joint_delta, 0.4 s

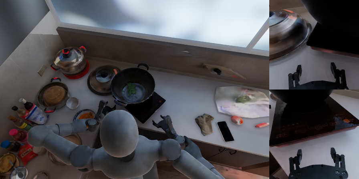R joints -76 47 21 -131 37 -10 4, 287 -245 50, 84 40 -37, 43 -90 0, 70. L joints -85 54 134 -113 -78 -24 29, 465 118 41, 79 -48 -37, -52 -85 0, 70. Camera -155 -46 1235, 53 -4 -85, -11 -99 -3

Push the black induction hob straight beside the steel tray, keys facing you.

L569473434555508515479500
